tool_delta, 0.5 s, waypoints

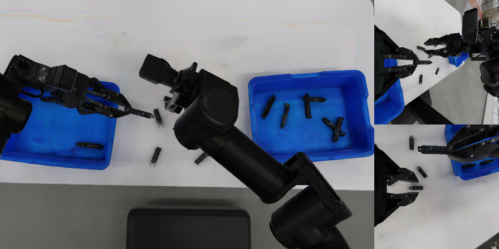R -40 804 190, -32 94 12, 37 0 93, 29. L -159 737 148, 76 61 -21, -26 0 -96, 13. Camera 851, 0 99 14, 100 0 0

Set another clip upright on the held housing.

R488503527500500500501 L500500500500500500487
